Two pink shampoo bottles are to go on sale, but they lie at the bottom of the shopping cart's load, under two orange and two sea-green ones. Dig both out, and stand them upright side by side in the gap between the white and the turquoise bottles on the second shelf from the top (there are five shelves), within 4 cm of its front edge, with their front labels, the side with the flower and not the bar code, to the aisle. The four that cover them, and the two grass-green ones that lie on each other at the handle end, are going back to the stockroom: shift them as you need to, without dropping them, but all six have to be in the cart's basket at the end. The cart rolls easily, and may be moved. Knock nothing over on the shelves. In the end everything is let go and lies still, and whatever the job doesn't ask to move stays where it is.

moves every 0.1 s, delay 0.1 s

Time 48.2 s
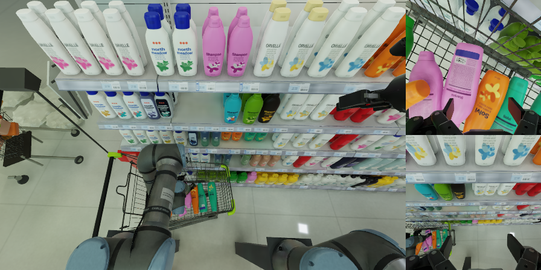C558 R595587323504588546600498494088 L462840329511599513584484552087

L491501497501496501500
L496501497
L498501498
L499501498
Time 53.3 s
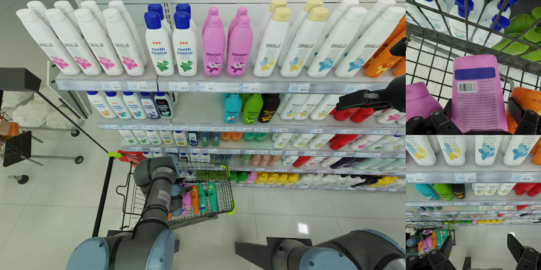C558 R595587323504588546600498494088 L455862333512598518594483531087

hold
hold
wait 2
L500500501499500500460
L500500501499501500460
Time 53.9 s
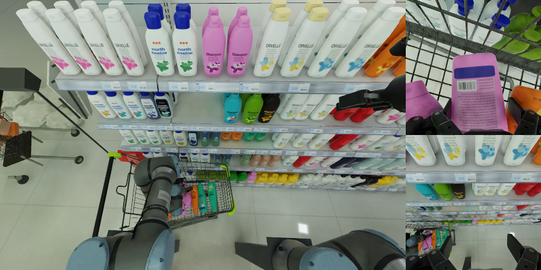C558 R595587323504588546600498494088 L455861333512598518594482531087

L500500501500501500460
hold
L500500501500500500460
L500500501500500500460
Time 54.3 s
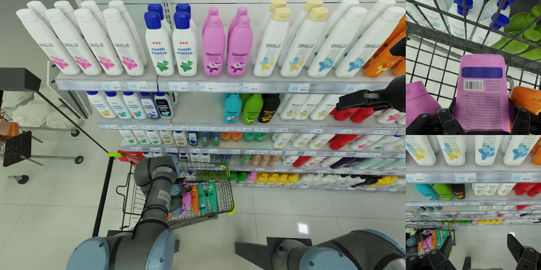C558 R595587323504588546600498494088 L456861333513598517594482530076

L500500501500500500460
L500500500500500500460
L503494498498500499490
L511478489492502497490
L522453475485504495490
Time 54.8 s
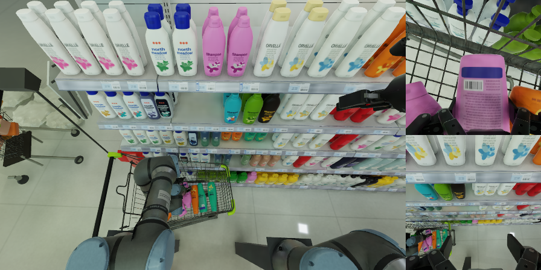C558 R595587323504588546600498494088 L456861333513598517594482530076

L532426458477506492490
L538404442472506490490
L539395434471506490490
L530416446478504492490
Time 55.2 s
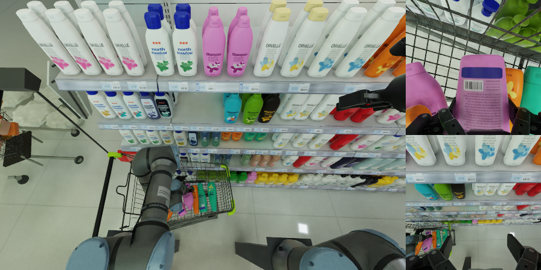C558 R595587323504588546600498494088 L462847325519598500594482529076

L523432454483503494490
L514457470489502496490
L508474481494501498490
L504486489497501499490
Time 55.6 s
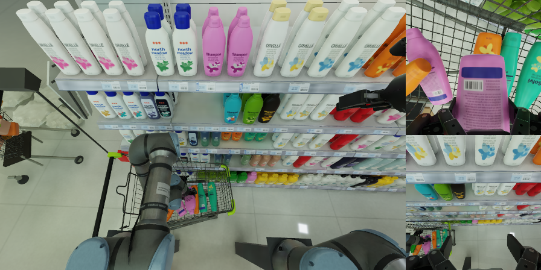C558 R595587323504588546600498494088 L468829314524596484594481530076

L502493494
L501497497
L501498498
hold
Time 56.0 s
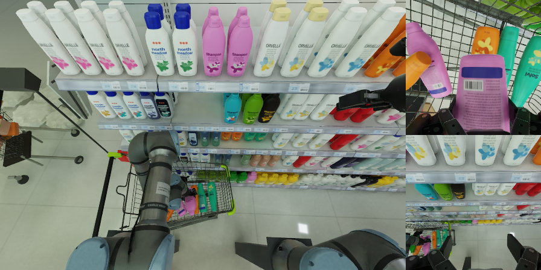C558 R595587323504588546600498494088 L469827312525595482594481529076

hold
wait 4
L498499501499499500490
L494495502497498500490
L488489504495496500490
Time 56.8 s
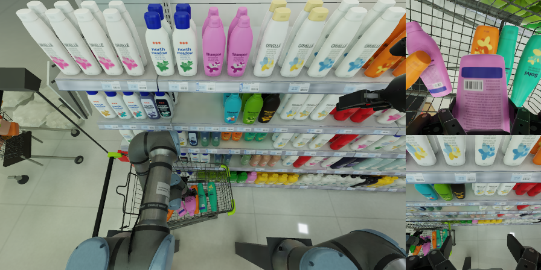C558 R595587323504588546600498494088 L469826312525595482594481529076

L481480506492494499490
L473470507489491498490
L466459507486489497490
L459448506483486496490
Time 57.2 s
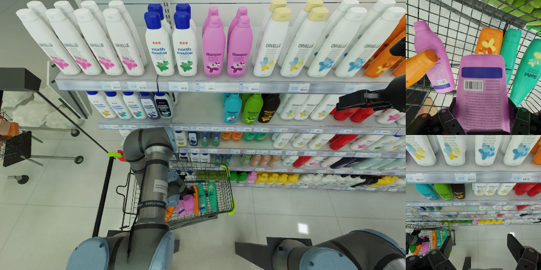C558 R595587323504588546600498494088 L465822313526594478592483535076

L454437502480484495490
L450426497478482493490
L448415491476480492490
L448405485475478489490
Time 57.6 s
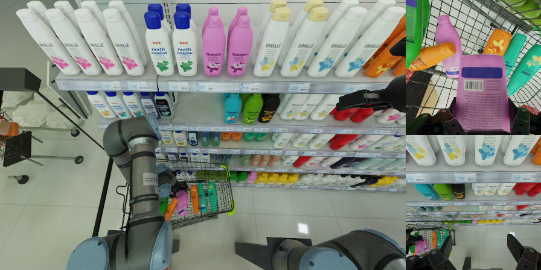C558 R595587323504588546600498494088 L455808314533589467586486548076

L450395478475477487490
L454387471475476485490
L459379466475475483490
L471406472481481486490
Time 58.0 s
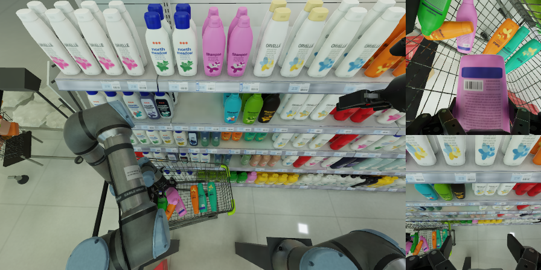C558 R595587323504588546600498494088 L442784310548577457574490566076

L477402469482480485490
L483397467482480483490
L487387463482478481490
L492378461482477479490
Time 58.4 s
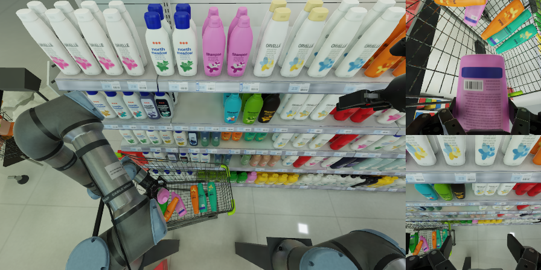C558 R595587323504588546600498494088 L436760303564562456561493579076

L497375461483476478490
L503377463485476477490
L508382467486477477490
L511390472488478478490
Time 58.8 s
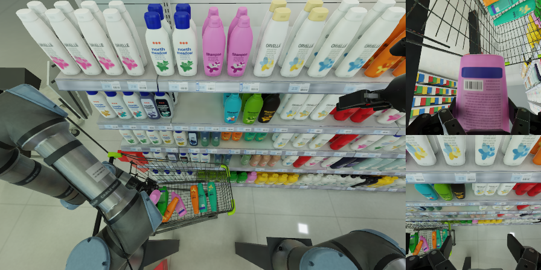C558 R595587323504588546600498494088 L434731294582543462543497590076

L513400477490480480490
L513412482492482482490
L513425486494485485490
L511440490496488487490
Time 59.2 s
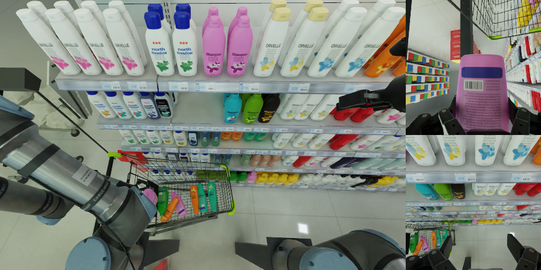C558 R595587323504588546600498494088 L437706288593526474527499596076

L509457493497492491490
L506472496498495494490
L504484497499497496490
L502492498
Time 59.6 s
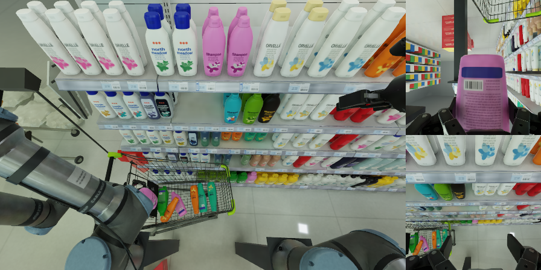C558 R595587323504588546600498494088 L439695286597517481519500598076

L501496499
L501498499
L500498499
hold
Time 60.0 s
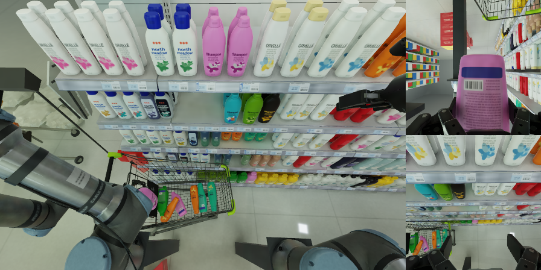C558 R595587323504588546600498494088 L439693286597516482518500598076

hold
hold
hold
hold
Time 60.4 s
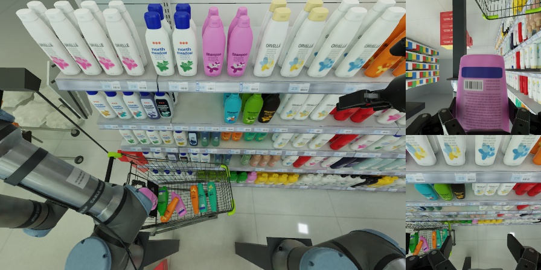C558 R595587323504588547600498495088 L439693285597515482518500598076

hold
R498501502
R493504507500499501500
R484510514500497503500
R473517523500495505500
R461525532500492507500
R450532540500489509500
R438540545500487511500
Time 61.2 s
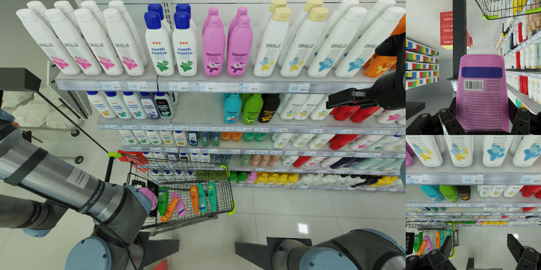C558 R589591328500588547600502498088 L439693285597516482518500598076

R428547548500485513500
R419554548500483515500
R411560546500481516500
R405565541500479517500
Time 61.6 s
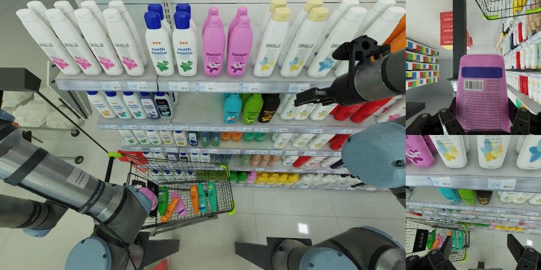C558 R573601339485588546599512510088 L439693285597516482518500598076

R400569533500478518500
R398572524501477519500
R397573513501476520500
R399573501500474520500
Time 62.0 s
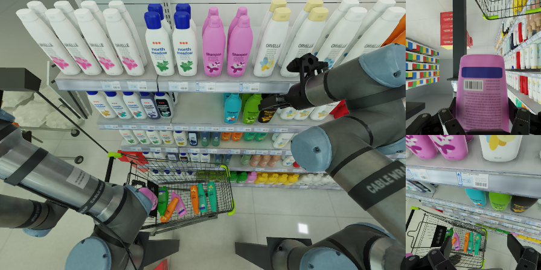C558 R550617348464584542593526527088 L439693285597516482518500598076

R402572488500474521500
R407569475500473521500
R413566463500473521500
R421561451500473520500
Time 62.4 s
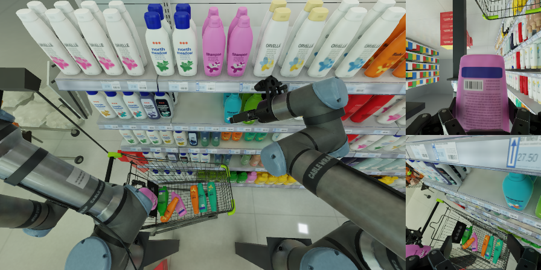C558 R526634347443575532579541546088 L439693285597516482518500598076

R430555442500473520500
R439549434500473519500
R448542428500474519500
R457535424500475518500
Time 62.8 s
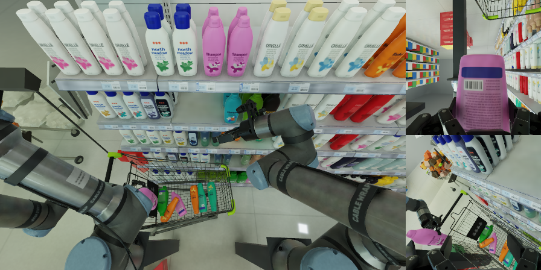C558 R508648335425564517559552561088 L439693285597516482518500598076

R466529423500477517500
R474523424500478516500
R481517427500480515500
R487513432499482513500
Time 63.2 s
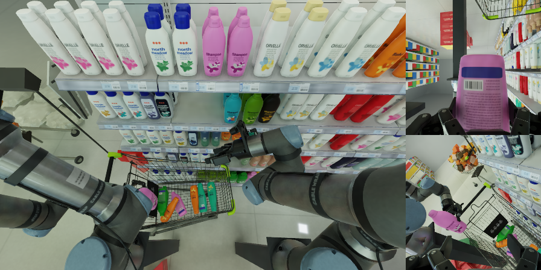C558 R499656317415553501538559571088 L439693285597516482518500598076

R492509438499484512500
R496506447499486510500
R498503457500489508500
R499502469500492505500
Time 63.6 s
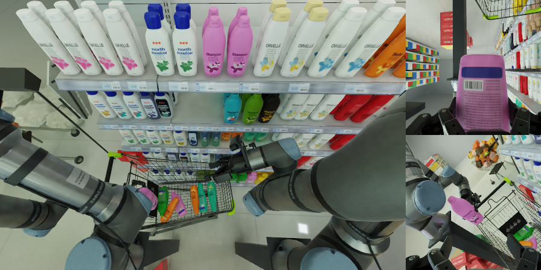C558 R496658303411543489521563575088 L439693285597516482518500598076

R500501480500495503500
R500501488500497502500
R500501494
R500500497
